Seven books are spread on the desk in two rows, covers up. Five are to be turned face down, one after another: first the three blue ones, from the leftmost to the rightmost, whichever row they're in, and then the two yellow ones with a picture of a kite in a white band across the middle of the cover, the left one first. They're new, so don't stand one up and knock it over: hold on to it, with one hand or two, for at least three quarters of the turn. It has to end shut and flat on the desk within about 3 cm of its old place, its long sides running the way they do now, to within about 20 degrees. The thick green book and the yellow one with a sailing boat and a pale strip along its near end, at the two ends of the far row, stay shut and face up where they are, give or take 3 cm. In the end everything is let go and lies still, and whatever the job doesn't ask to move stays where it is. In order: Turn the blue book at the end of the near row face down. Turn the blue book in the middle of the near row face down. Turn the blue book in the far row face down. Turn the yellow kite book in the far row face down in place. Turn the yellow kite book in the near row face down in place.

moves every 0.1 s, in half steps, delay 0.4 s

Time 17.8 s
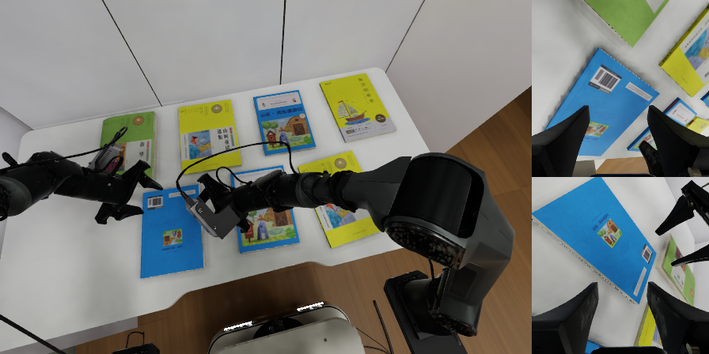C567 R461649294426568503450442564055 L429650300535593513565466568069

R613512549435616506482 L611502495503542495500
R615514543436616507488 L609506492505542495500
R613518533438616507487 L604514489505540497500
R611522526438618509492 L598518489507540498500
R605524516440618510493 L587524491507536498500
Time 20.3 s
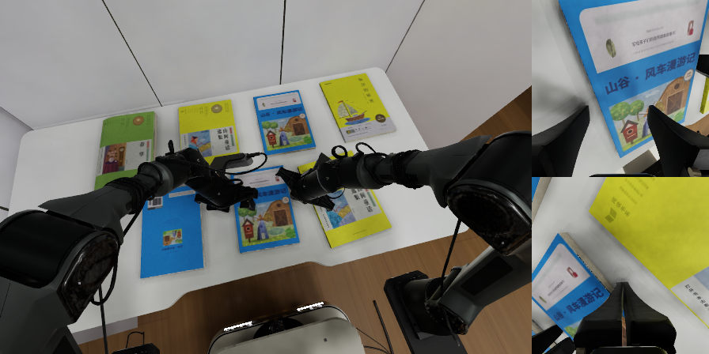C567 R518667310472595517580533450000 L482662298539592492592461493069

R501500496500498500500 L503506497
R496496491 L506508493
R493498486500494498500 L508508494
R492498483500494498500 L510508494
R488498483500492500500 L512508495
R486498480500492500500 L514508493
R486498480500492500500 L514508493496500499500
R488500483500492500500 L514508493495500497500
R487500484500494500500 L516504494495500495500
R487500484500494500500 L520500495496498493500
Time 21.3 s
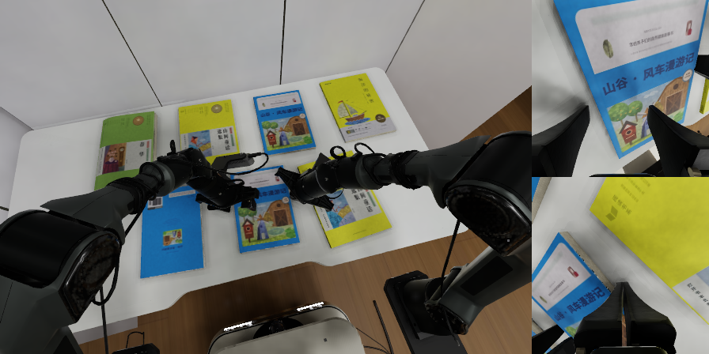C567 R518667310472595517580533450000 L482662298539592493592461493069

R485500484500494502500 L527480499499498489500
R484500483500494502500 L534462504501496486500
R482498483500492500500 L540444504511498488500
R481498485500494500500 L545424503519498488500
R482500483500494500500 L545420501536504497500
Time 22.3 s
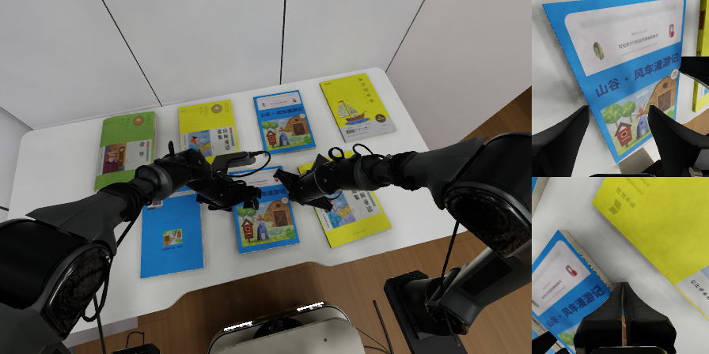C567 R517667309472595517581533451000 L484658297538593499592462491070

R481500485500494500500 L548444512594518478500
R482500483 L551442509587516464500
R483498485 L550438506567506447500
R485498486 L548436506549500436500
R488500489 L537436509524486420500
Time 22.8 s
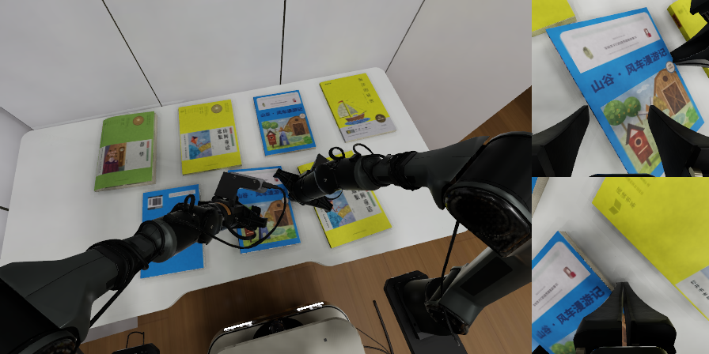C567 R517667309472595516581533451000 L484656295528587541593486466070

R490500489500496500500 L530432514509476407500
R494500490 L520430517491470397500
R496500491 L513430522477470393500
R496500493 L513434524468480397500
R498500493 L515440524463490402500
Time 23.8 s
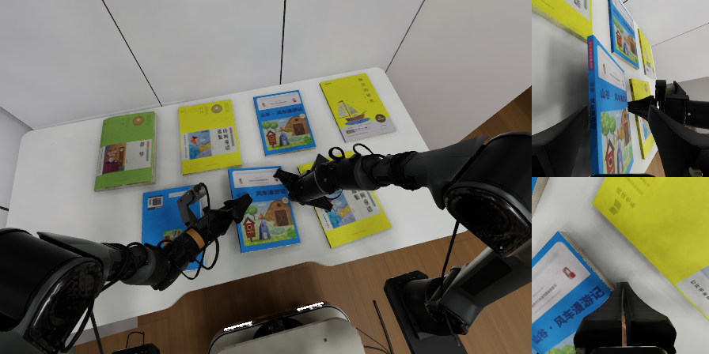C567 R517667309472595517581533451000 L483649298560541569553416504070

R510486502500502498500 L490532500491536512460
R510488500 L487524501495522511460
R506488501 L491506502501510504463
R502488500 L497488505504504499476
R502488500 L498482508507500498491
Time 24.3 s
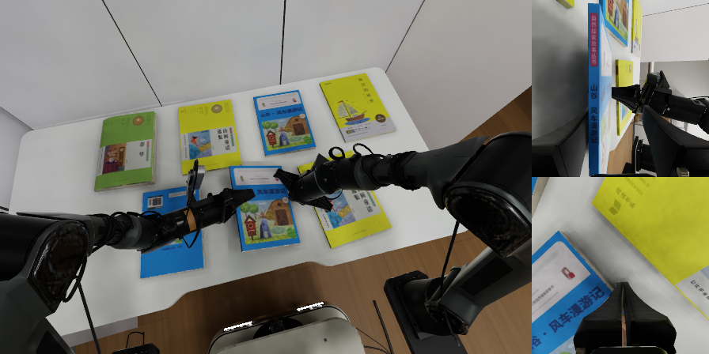C567 R517667309472595517581533451000 L487651300582539541539408508037

R500488500 L498482508505500497491
R500488500 L498482508505500497491
R500488500 L499484506
R500492500 L499486506
L501488504
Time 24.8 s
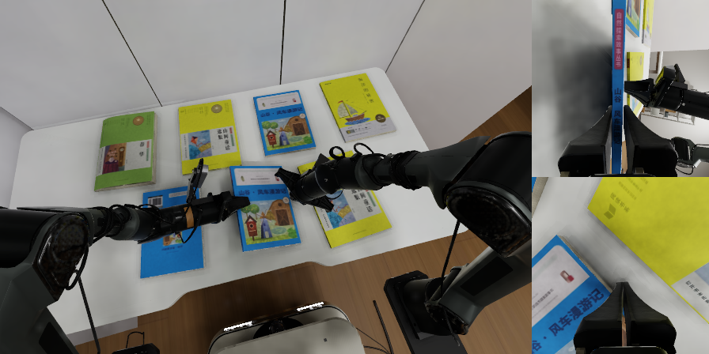C567 R518666309473595516580531449000 L486654299583542537542410508010

L501490504
L501492504
L499492504
L501494504
L501496502
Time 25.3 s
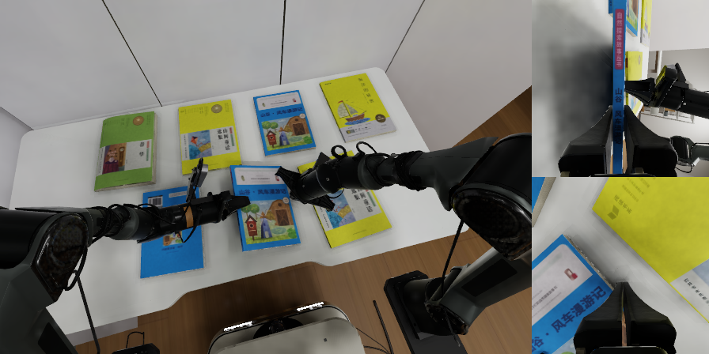C567 R518665309473595517580532450000 L486653299584541536542409507010

hold
hold
hold
R513486507495510503500 L506472510517504498491
R525474517492520506500 L512446519533510498491
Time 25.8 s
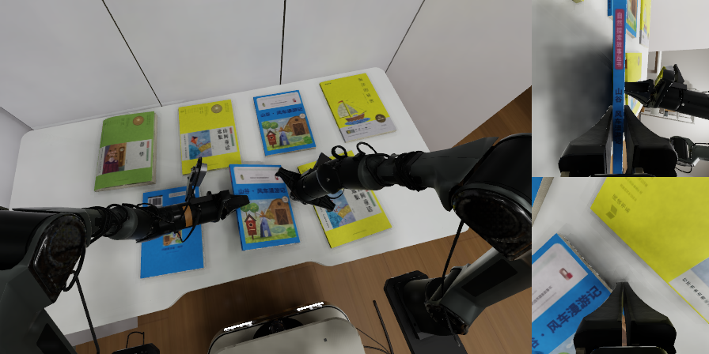C567 R518665309473595517580532450000 L486652300583541537542409506009

R543460525489534510500 L516424525553516501491
R552454530487540511500 L518412525564522502491
R562456534487542511500 L521410522577526507491
R565460537487544509500 L522410518584528511491
R559468537487536509514 L521414514593530517491
R550472539490530508507 L522420512597530522491
R532476543492516508510 L521432507602530528491
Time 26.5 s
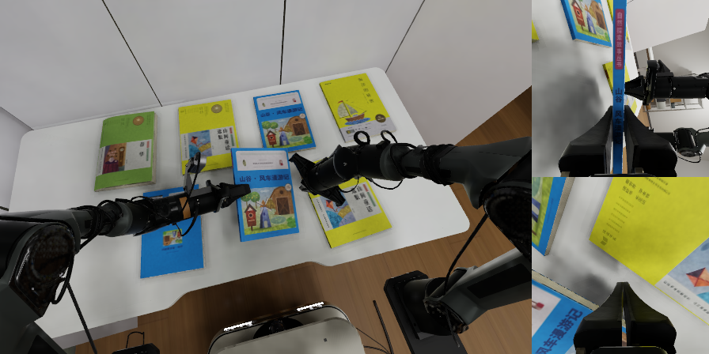C567 R527658314471594517566533433000 L488639305587530540543414471009

R521478547496508507506 L519444505606532531491
R513482547497498505518 L516462502609532536491
R508490541497492503514 L515476500608532538491
R502496540497486503522 L512500495606534539491
R498498539497482503516 L508518492603536540491
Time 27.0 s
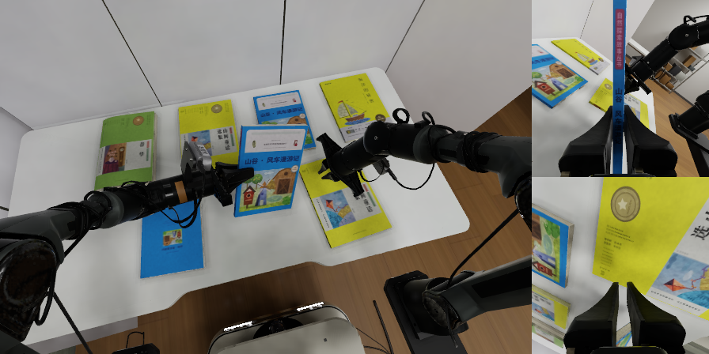C567 R538653320471594516550529419011 L490625309591519537542456421009

R495500538499480504521 L505538487599538539491
R493500537499478504514 L502556484596540538491
R491500537499478504520 L497568481590540535491
R491502537499476504514 L491574479588542535491
R489502534501476504507 L487578476581542531491
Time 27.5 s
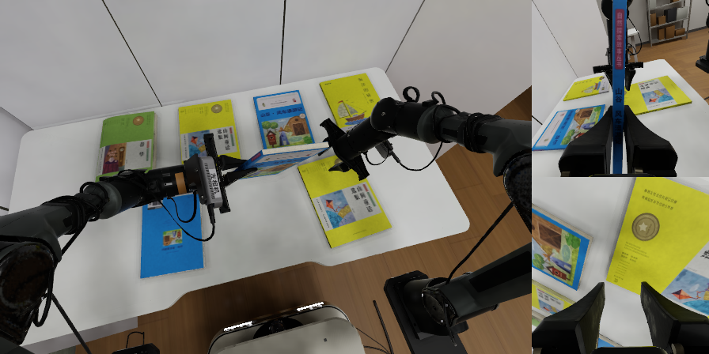C567 R540651328468594512555529421046 L492623309594520528520535408009

R488502532501476504500 L486582472574544527491
R488502530501478504500 L485584471564542522491
R489504528501480504500 L485584471559540521491
R490504524501482504500 L486578474550534521491
R491504520503486505500 L487572476542528521491
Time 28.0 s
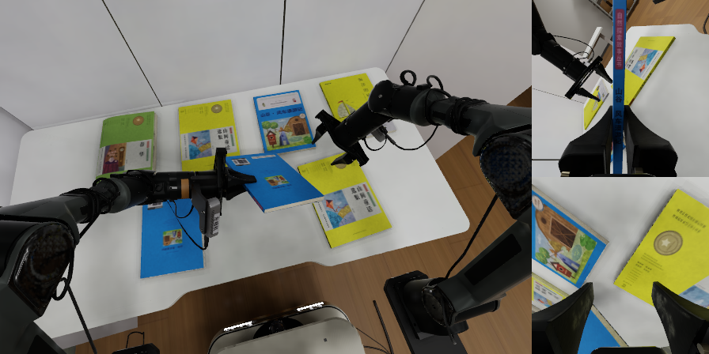C567 R538651336465593506567530432069 L491637304594532512477585453009

R492502515501490504500 L488562483529516526507
R495502511 L488554489518508527500
R496500507 L492546490510500527514
R496500507 L495542488507498531506
R496500507 L495546488500494531519
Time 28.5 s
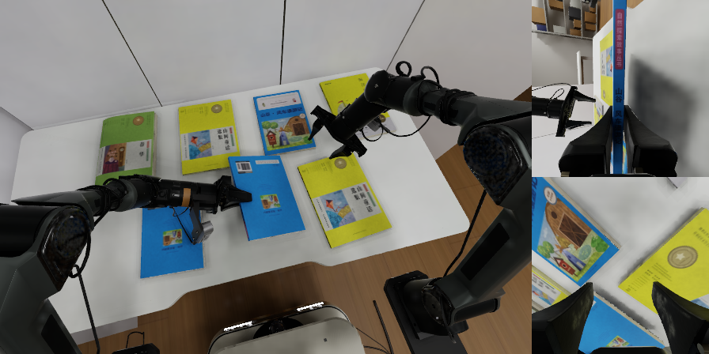C567 R537651339463593503573531440069 L488650299590543504458590494010

R496500507 L496540491494490525516
R497502505 L494534490490486522531
R497502503 L492530490488482522523
L486524490491482520525
L479518493491480520516
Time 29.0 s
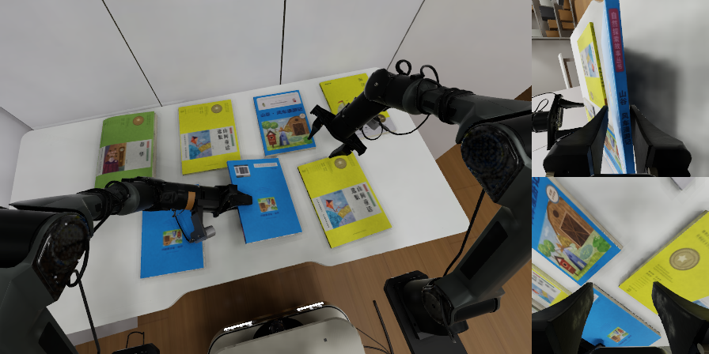C567 R537651340462592502574532441069 L487654299584554507446584500029

L468518490493482521508
L459520490493482521500
L456520487493484519500
L453522488494484517500
L466522489495488513500
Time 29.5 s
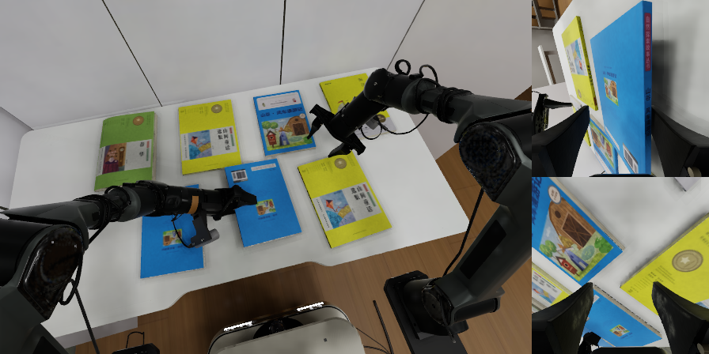C567 R536652340461592502574532441069 L485655298576564513436577493070

L476524490493492511500
L482526491493494511500
L486526490494494509500
L486526490494494509500
L486526490494496509500
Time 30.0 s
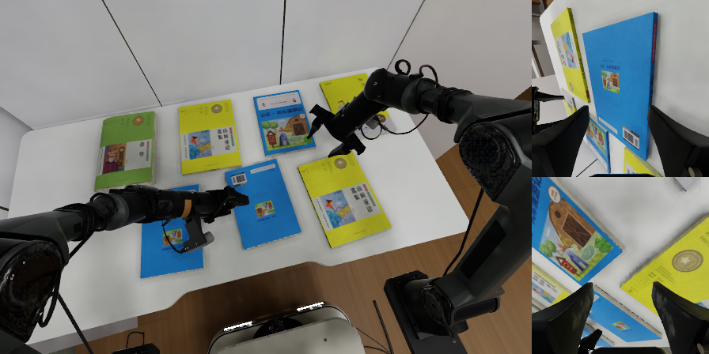C567 R536652340461592502574532441069 L481654297571568517432573490070

L489522493494496507500
L493516494495496503500
L497512495
L499508496
hold
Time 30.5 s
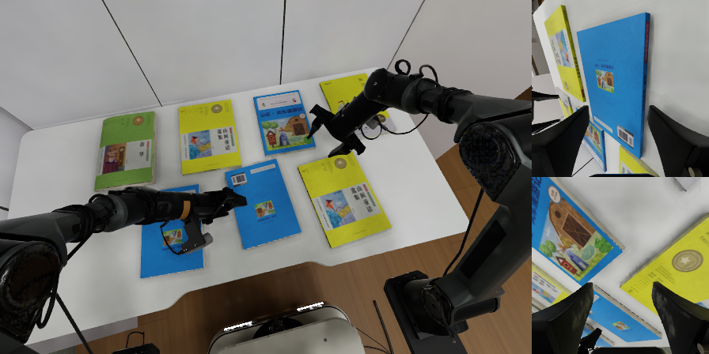C567 R536652340461592502574532441069 L479655297569570518431571488070

hold
hold
hold
R498500501502496499500 L507476512494486492500
R497500505502492499500 L513454522488472483500
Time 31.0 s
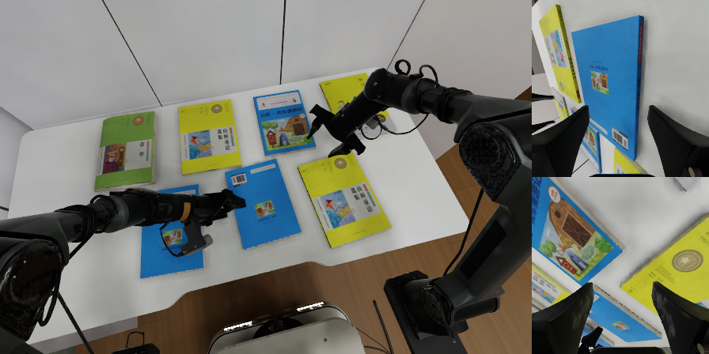C567 R536652340461592502574532441069 L479657296568571517430570486070

R494502509504486499500 L520438542478450474500
R493502511504482499500 L527428558473436466500
R494504509504478499500 L529438573465424460495
R494504509504474499500 L526448585461418459495
R494504509506472500500 L520462594453410455490
R493506511506470500500 L517474595450408454492
R493506511506468500500 L515488597447404449487
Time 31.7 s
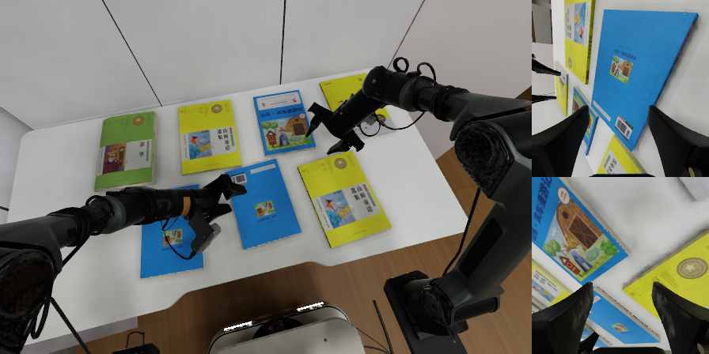C567 R535652343461592502577534446069 L481650302570566527447574458069

R493506511507468498500 L513494594445404447490
R491506510507468498500 L512500592446402445484
R491506512506468500500 L511504589444402443488
R491506512508466500500 L510506583445402439483
R491506512508466500500 L509508579448400435488
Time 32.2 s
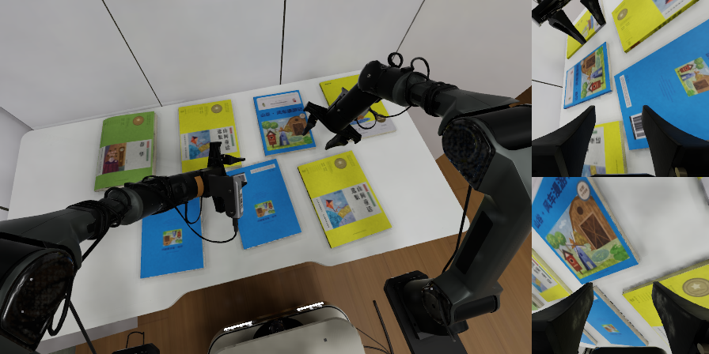C567 R534653346460591499585537462069 L484646320563559551510558419052

R491506510508466500500 L509510572449402433484
R491506510508466500500 L508512566449402432489
R491508510508466500500 L510512560450402428487
R491508510508466500500 L511512554452404428491
R492510508507466498500 L513514547451406426492
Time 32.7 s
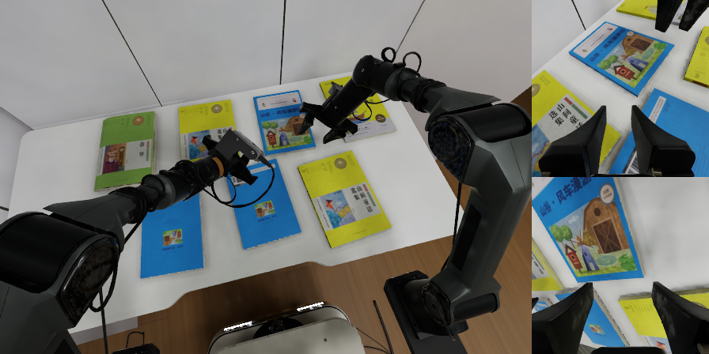C567 R532654350460591496590539483069 L485651336543561566579510439026

R492512508507468498500 L514514543451406424500
R492514506506468500500 L514514536452410422494
R492514506506468500500 L515514531452412422500
R493516504506470500500 L516514525451416424500
R495518503506472500500 L513514522451418426500
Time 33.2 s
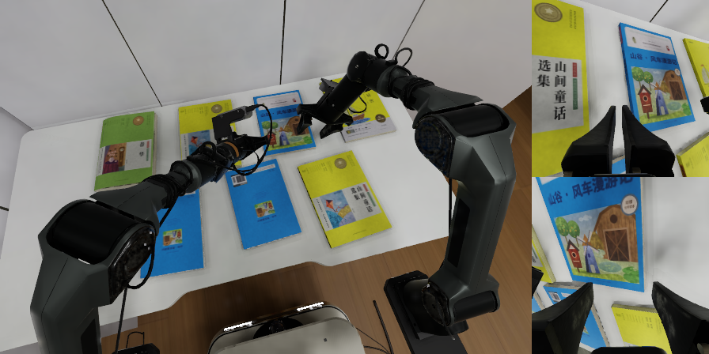C567 R530656354460591492591540507069 L486658347525571566586452519004

R496524499505474497500 L508516518453424433500
R497528497503476497500 L507518514454430437500
R497528497501478496500 L503514511460442447500
R499524496500482498500 L502510509467450452500
R499514496500488498500 L499508504478470472500
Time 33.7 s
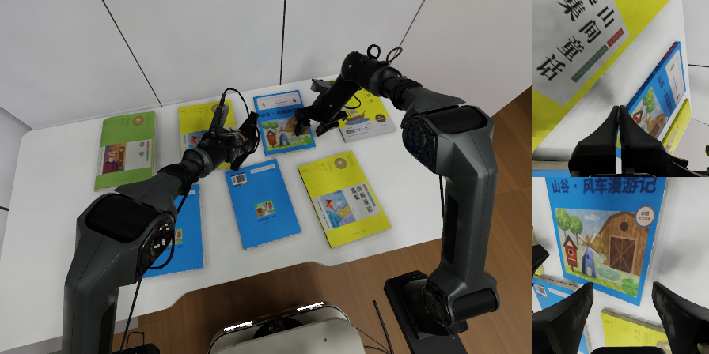C567 R529660356461592489588540526069 L490664350526580554525440576000

R499508496500492498500 L498508501489486487500
R499508496 L498508500495496497500
R499508496 L498508500
R500508494 L498508500
R500508494 L498508500
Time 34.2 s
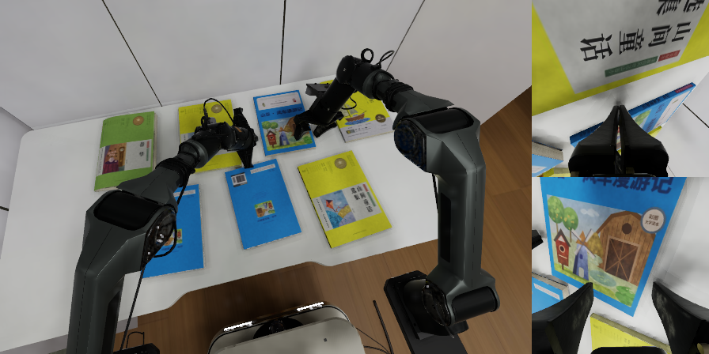C567 R528663356463592486585540534069 L490665352533582547483456588000

R499508496 L499506498
R499508496 L499506498
R499508496 L497506497
R499506496 L499506498
R499506496 L499506498
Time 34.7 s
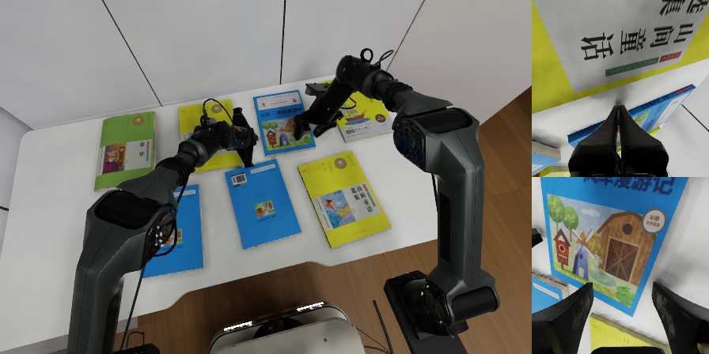C567 R528663356463592486585539535069 L490665353533582547482457588000

R499506496 L499506498
R499506496 L499504498
R499506496 L499504498
R501506496 L499504498
R499506496 L499504498
R499506496 L499504498
R501506496 L499504498
R499506496 L499504498
R499506496 L500504498
R499506496
R501506496
R495498497 L505502495
R489488495500500502500 L511502490500504500500
R487492493 L518504486
R488494491 L522504485500506502500
R488496491498500501500 L529502483498506500500
R486498490 L536504478498508500500
R483498487495502503500 L541502477498508500500
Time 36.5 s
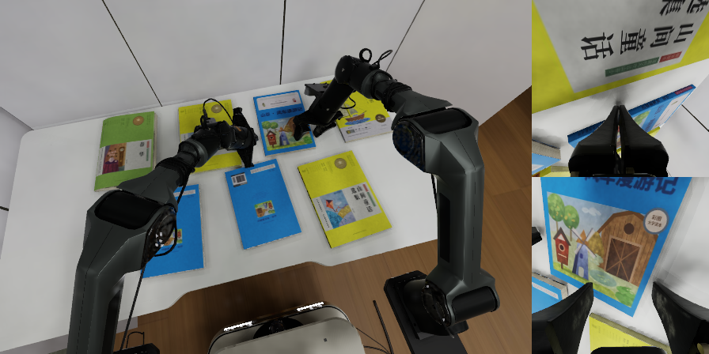C567 R528663356464592486585539536069 L490665353533582547482457588000

R479500486495502505500 L545502476498508500500
R473498483492502508500 L548502475497508497500
R464494481491502512500 L548502475497508497500
R455472482494502515500 L548502475497508497500
R447450482497502520500 L554502472497508497500
